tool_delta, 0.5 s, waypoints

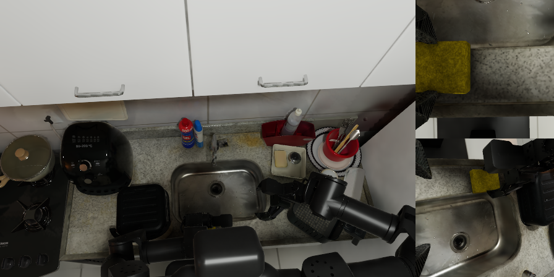R 181 1193 272, -56 83 4, 13 4 99, 91. L -23 1355 190, 7 100 0, 4 0 -100, 65. Camera 1377, 0 91 42, 100 0 0

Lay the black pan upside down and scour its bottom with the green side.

R494503492498498496499 L500501504499499500489
